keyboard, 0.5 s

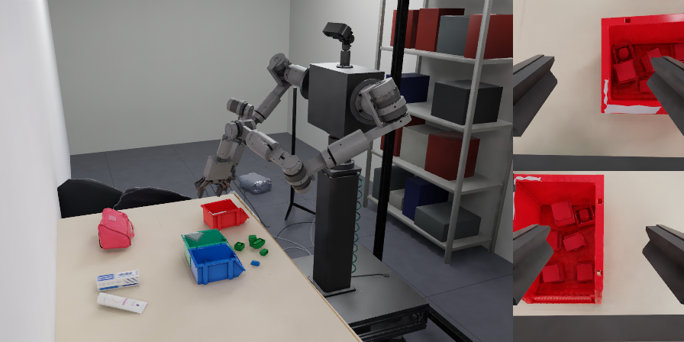R -158 748 1853, -36 90 -23, -50 2 87, 68. L -195 745 1751, -30 89 35, 87 11 47, 69. Camera 896, 0 34 94, 100 0 0

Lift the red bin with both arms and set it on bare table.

esc
